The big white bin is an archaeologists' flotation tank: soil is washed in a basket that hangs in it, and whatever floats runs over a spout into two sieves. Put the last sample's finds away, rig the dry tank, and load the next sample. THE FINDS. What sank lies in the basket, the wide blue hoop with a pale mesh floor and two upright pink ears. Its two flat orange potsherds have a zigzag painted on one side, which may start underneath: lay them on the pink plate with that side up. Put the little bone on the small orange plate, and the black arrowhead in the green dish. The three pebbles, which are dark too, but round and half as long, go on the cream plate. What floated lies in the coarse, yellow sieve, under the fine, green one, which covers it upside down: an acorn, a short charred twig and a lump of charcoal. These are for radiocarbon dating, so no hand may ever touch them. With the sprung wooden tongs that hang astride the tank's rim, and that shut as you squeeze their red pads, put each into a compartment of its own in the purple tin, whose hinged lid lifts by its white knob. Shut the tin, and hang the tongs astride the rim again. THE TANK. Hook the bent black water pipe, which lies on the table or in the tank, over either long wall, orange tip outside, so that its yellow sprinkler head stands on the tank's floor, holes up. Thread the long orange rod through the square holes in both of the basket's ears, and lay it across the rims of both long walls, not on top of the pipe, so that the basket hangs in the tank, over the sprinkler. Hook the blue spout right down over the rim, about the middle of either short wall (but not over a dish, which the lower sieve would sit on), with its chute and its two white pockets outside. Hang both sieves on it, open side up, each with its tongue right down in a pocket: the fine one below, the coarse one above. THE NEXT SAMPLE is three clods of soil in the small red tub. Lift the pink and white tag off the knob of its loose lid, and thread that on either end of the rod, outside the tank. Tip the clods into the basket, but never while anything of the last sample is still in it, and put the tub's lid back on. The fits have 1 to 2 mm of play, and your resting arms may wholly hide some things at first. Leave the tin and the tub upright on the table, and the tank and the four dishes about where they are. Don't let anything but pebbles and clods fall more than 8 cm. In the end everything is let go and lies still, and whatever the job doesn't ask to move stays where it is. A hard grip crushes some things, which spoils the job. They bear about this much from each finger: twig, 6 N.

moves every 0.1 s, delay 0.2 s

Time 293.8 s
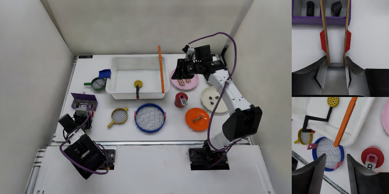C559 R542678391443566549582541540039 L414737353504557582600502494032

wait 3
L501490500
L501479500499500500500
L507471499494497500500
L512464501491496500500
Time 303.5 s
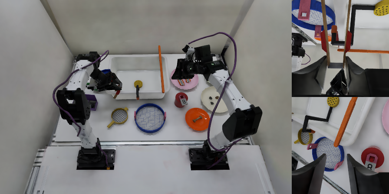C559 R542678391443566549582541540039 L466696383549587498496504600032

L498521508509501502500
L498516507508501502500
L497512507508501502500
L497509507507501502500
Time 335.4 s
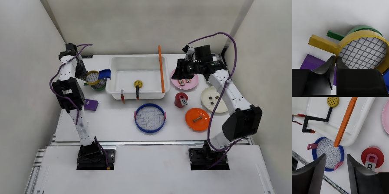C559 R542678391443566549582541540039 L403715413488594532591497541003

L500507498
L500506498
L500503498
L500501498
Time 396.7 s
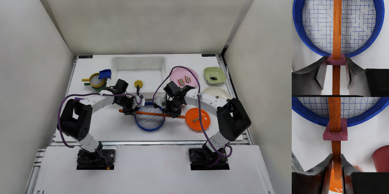C559 R541727354473596499508503600014 L489726360569572496494501400032

R495497504
R496497504
R497498503
R497498503
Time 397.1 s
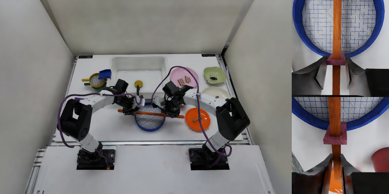C559 R540727354473596500508503600014 L489726360570572496493501400032

R497498503
R497498503
R497498503
R497498503
R498498503
R498498503
R498498502
R498498502
R498499502
R498499501
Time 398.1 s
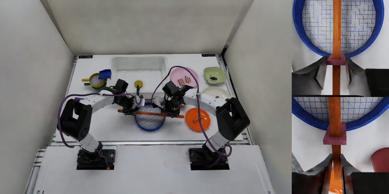C559 R540726355473596500508502600014 L489726360570572496493501400032

R498499501
hold
hold
hold
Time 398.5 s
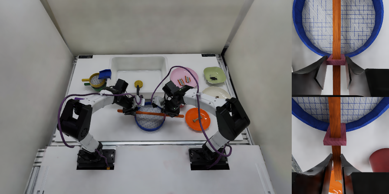C559 R539726355472596501507501600014 L489726360570571496493501400032

hold
hold
R501499498499500500540 L500501500500500501515
R501499498499500500540 L500501500500500501515
R502500498499501499538 L500501500500500501512
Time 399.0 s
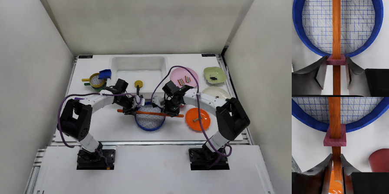C559 R539726355472596501507501600016 L490725360570571496493501400033

R509503497499502496506 L499502499
R512505496499502495500 L499503499
R512504496499502495500 L499503499
R511505496499502495500 L499503499
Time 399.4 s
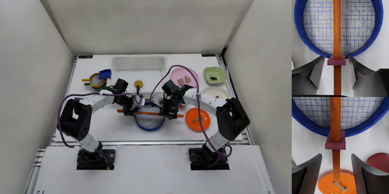C559 R536725356468595501505501600056 L490725360570571496493502400046

R511505496498502495500 L499502499
R517492497498503495500 L499499499
R522479498498504496500 L499497500
R520475500499504497500 L499496500500499500500
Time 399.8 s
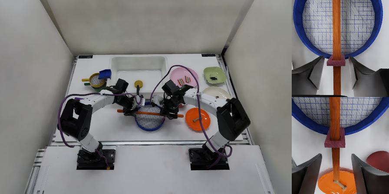C559 R537725356470595501505500600056 L490725360570571496492501400046

R520470506501510500500 L499493500
R519471508503514502500 L499490500
R527474508502520503500 L500485500
R532475509503524504500 L500481500
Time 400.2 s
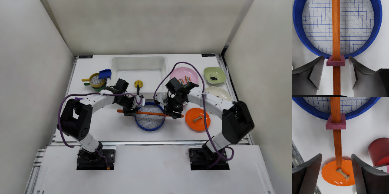C559 R543719355472596502511501599056 L490725360570571495492501400046

R535478509503526504500 L505481498
R537483508503527504500 L508481496501499498500
R536490506501526504500 L513484495
R536496504500525504500 L515487496500498497500
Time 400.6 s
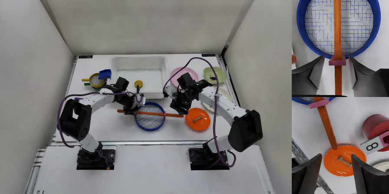C559 R553710358469594514533497594056 L491722360570571495492501400046

R535499503499524503500 L516488499500498497500
R533500503500524504500 L516489502501498496500
R531499504501524504500 L516488504501498496500
R530499505501524505500 L516490504501498495500
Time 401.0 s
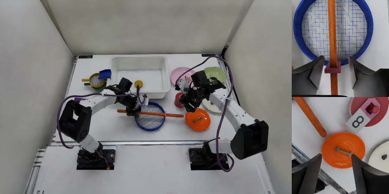C559 R564707361471592524556496583056 L495721357571570493490499400046

R528498508501524505500 L518491504501498495500
R528498509502525505500 L521493503500498495500
R526498509502525506500 L521494502500498495500
R525497510503523506500 L520495503500498495500
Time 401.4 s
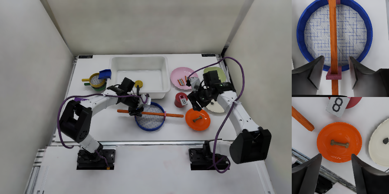C559 R574705362475591533575497566056 L499719357572569493490500400046

R517498510503517504500 L515494504500498496500
R514498510503515504500 L514494505500498496500
R512498510503514504500 L513495504500498496500
R513497510504514503500 L514495504501498496500
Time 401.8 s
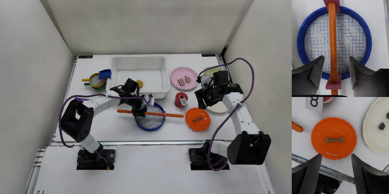C559 R582704363479590538587499549056 L504719357574567493490500400046

R513497510504513503500 L513495504501498496500
R509498510504509502500 L511495504501498497500
R509498510504509502500 L508496504500498498500
R510498510504509502500 L507497504
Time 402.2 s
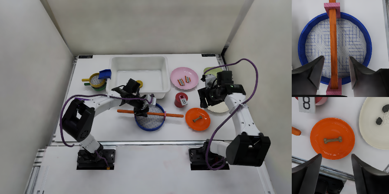C559 R585703363482589542592501538056 L507719356575566493491500400046

R512498510504510502500 L507496505501498498500
R511498510504509502500 L507496505501498498500
R507499510503506501500 L506495506502498498500
R504500509503504501500 L505496506501498498500
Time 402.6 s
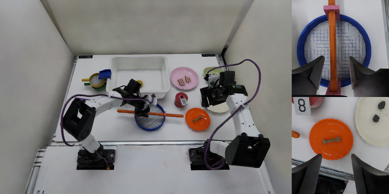C559 R588702364484588544595502531056 L508719356575565492491499400046

R503500509503502501500 L504496506501498498500
R504500509503502500500 L503496506501498498500
R503500509503502500500 L503495506502498498500
R502500508 L503496505
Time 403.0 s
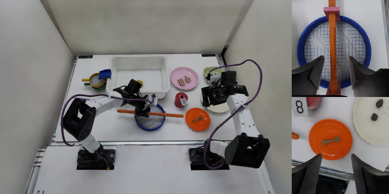C559 R588702364484588545596503529056 L509719356576565493491499400046

R502501505 L502496504
R501502503 L501497503
R501503501 L500498502
R500503499
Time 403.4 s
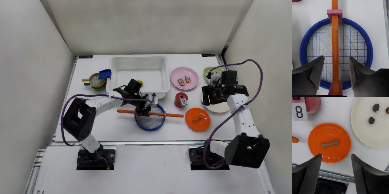C559 R589701366485586548596502527056 L510718357577564494492500400046

R500503499
R500502498
hold
hold
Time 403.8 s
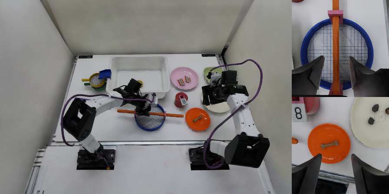C559 R589702366485586548596502527056 L510718357577564494492500400046

hold
L501508501
L503515501
L504520500
L503525498
L501529494497500503500
L499529493496500503500
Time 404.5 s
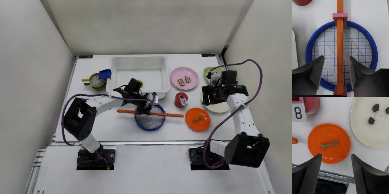C559 R589702366485587548596502527056 L511718360578562497493504400046

L499526492497500503500
L498525492497500503500
L498525492496500503500
L498525492496500503500
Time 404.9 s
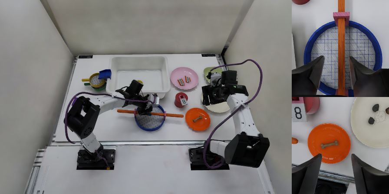C559 R589702366485587548596502527056 L513722360578563497493504400046

L496523491496500503500
L495520490496500503500
L495518490496500503500
L495517491496500503500
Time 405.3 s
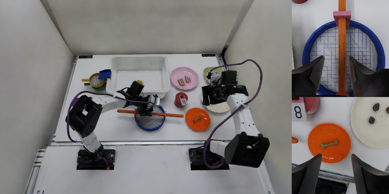C559 R589702366485587547596502527056 L513724360578563497493504400046

L495517490496501503500
L495517490496501503500
L495515491496501503500
L497510494498500502500
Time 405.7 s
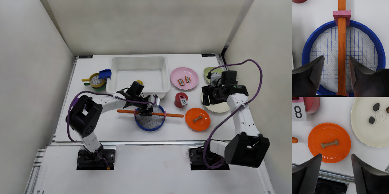C559 R589702366485587547596502527056 L513725360578563497493504400046

L499503497
hold
hold
L500498502
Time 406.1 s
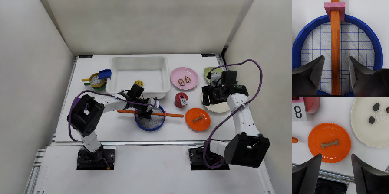C559 R589702366485587547596502527056 L512729358576565495493501400046

L500498502
L500498501
L500498501
L500498501
L500498501
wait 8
L500498500500500500460
L500499500500500500460
L500499500500500500467
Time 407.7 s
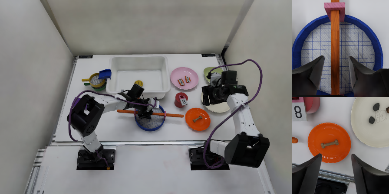C559 R589702366485587547596502527056 L512729358576565495493501400040

L500499500500500500487
L500499500500500500487
L500499500500500500487
L500487497
R500500499 L501475494
L504463488499497500490
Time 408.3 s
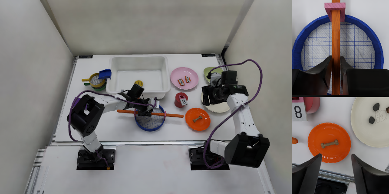C559 R589702366485587547596502527056 L512729358576565495493501400014

L511455484498495499490
L515455484498494498490
L516454487498490497490
L513454491497486498490
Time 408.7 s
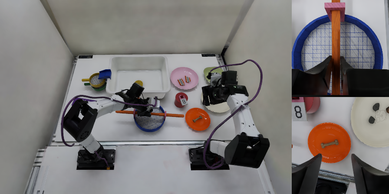C559 R589702366485587547596502527056 L512720354575566497496500400014

L511461495497487498490
L512458500498485497490
L512457504499484497490
L511455509500481497490
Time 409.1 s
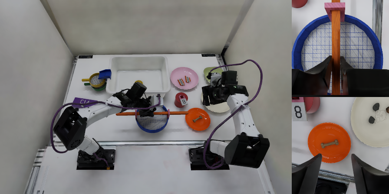C559 R589702366485587547596502527056 L515709349576565503506498400014

L511451513501480495490
L510451521502478495490
L508453525502477495490
L507454532502476495490
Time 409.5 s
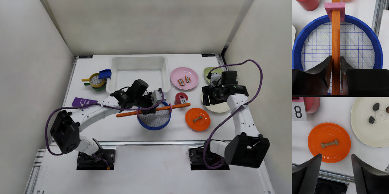C559 R589702366485587547596502527056 L517698351575564515522497402014

L506456536502475495490
L506467530502481496490
L505473536502480497490
L503478541502479498490
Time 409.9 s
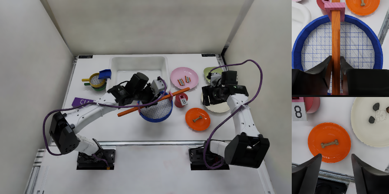C559 R589702366485587547596502527056 L517685357573561532542497409014

L503481539502481498490
L501478545503479497490
L499476549504478497490
L499478547504479497490
